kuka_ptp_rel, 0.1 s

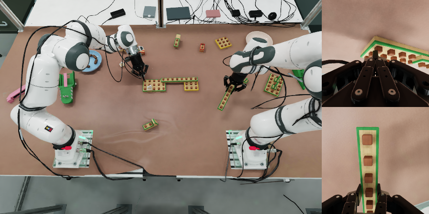R joints 10 -12 1 -161 15 136 29, 297 -434 98, -22 13 -97, -52 -86 0, 31. L joints -26 46 -3 -89 -35 104 -39, 432 118 40, -61 -30 -73, 46 -89 -1, 0. Camera -268 -27 1087, 42 2 -91, 0 -100 -2

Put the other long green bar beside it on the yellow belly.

R: PTP_REL {A1 2.07, A2 2.17, A3 1.04, A4 2.52, A5 -3.57, A6 -0.10, A7 -2.34}
R: GRIP(0.3)
